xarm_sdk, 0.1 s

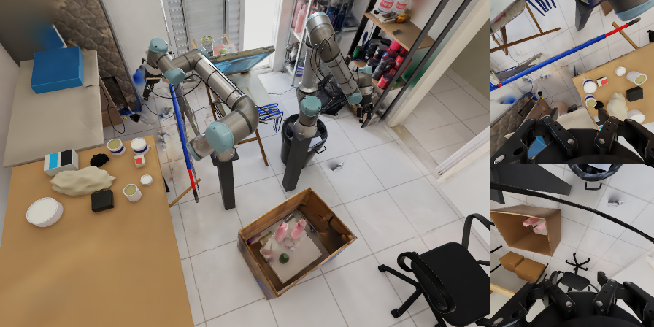R -128 -621 89, -58 2 -81, 30 -92 -23, 87. L 211 590 375, 21 40 -89, -90 43 -2, 88. Camera -933 462 1247, 53 -19 -82, -33 -94 0
right.set_servo_cartesian([-128.0, -620.8, 89.3, -163.9, 32.1, 26.9])
right.set_gripper_position(847)
left.set_servo_cartesian([211.4, 589.9, 375.4, -178.5, 26.8, -114.8])
left.set_gripper_position(850)

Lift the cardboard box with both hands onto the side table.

right.set_servo_cartesian([-128.0, -620.8, 89.2, -163.9, 32.1, 26.8])
left.set_servo_cartesian([98.4, 644.9, 357.8, -178.7, 27.2, -91.9])
